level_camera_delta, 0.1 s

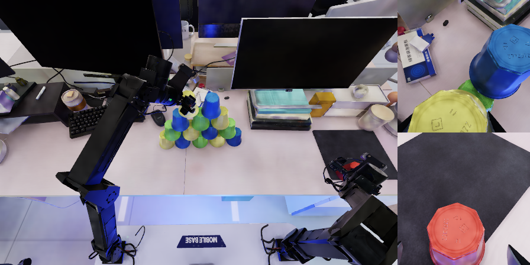R 613 730 268, 61 59 53, 66 0 -75, 87. L -40 500 442, 50 72 49, 70 0 -71, 54. Camera 805, 0 85 53, 100 0 0

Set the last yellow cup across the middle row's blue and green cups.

R514507512502500499501 L501510502502499499485
